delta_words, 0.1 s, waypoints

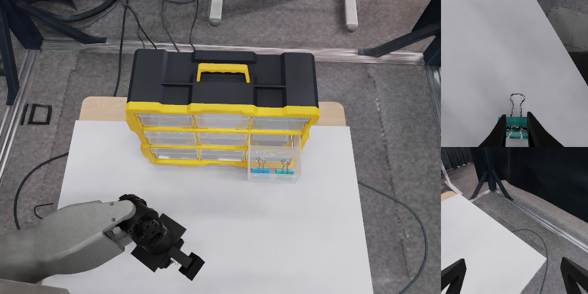R 209 718 -17, 69 37 62, 67 0 -75, 89. L -109 837 113, 20 97 -17, -58 -2 -81, 19. Camera 948, 0 91 41, 100 0 0

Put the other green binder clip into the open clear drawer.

L right 53 up 57 away 42 tipaway 7 cw 12 tipleft 3 close 19
